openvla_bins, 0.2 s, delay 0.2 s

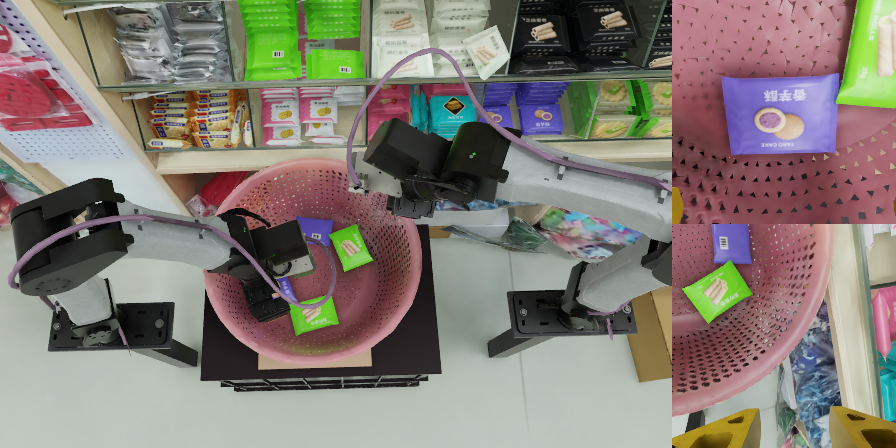R 98 -59 862, -22 0 98, 14 -99 3, 30. L -128 110 1029, 10 34 94, 36 86 -35, 93. Camera 979, -2 -34 -94

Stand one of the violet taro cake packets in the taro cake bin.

128 128 127 128 127 128 84 128 131 140 123 114 133 254
